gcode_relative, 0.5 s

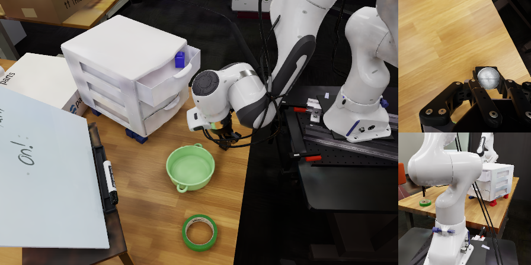R 430 70 49, -22 -29 -93, -77 63 -1, 32. Camera 516 707 789, 1 -67 -74, -100 -1 0

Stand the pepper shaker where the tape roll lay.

G91 G1 X0.4 Y0.1 Z-0.1 A0.1 B0.0 C0.1 S62.7
